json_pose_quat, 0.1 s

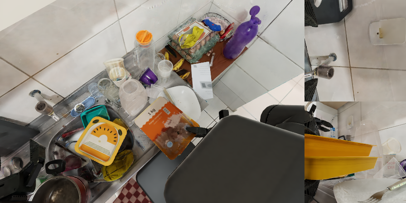R 154 -132 210, 76 64 2, 1 1 -100, 71. L 480 329 441, 92 -28 -26, -29 -96 1, 95. Camera 175 43 925, 24 -22 -95, -67 -75 0
{"right": {"position": [0.154, -0.132, 0.210], "rotation": [0.648, -0.635, 0.296, -0.300], "gripper": 0.071}, "left": {"position": [0.480, 0.329, 0.441], "rotation": [0.090, 0.787, -0.113, 0.600], "gripper": 0.095}}

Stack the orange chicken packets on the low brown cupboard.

{"right": {"position": [0.150, -0.200, 0.213], "rotation": [0.621, -0.625, 0.335, -0.333], "gripper": 0.030}}
